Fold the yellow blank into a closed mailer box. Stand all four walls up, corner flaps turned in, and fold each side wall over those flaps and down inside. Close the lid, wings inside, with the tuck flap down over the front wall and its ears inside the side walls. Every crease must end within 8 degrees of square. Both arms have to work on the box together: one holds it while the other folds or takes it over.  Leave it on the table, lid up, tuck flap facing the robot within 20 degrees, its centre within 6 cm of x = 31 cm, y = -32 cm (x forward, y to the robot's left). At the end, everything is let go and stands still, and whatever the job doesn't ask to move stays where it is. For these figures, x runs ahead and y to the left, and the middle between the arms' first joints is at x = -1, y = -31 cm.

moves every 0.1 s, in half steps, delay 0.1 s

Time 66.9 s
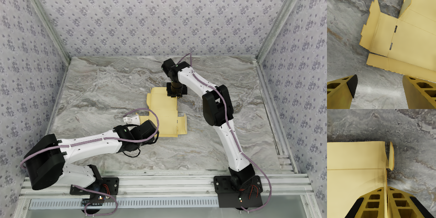C559 R519732408503599515600498497001 L476722346505585552595479525062

L505468519529478479500
L509466521529480479500
L511466520528482480500
L511466520526484482500
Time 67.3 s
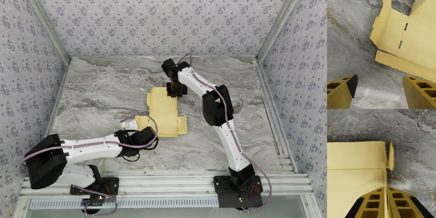C559 R519732408503599515600498497001 L475725344503584554592477531062

L511468520528486483500
L509468518526486484500
L511466520524488486500
L513462523523490487500
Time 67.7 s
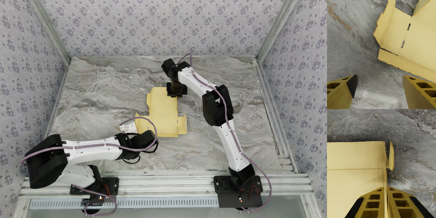C559 R519732408503599516600498497001 L474727343502582557591474533062

L511460524523492487500
L510462523521492488500
L510462523520494489500
L512462521520494489500
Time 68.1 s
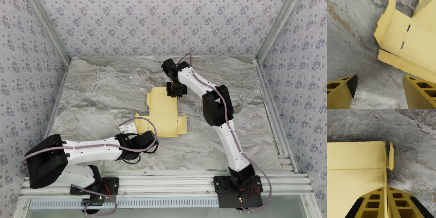C559 R519732408503599516600498497001 L474726344503582558590473535062

L511464520518494491500
L508468517515496490500
L507476512511496494500
L506484508506498495500
